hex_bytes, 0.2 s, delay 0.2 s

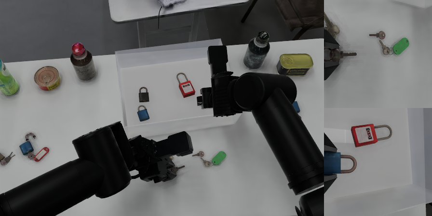R 140 824 477, -4 91 42, 100 1 8, 35. L 20 849 273, 47 88 7, 15 0 -99, 20. Camera 870, 0 88 48, 100 0 0

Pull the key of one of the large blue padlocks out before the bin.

800800815800800800C937FB7FC7FA80B7FD801F37
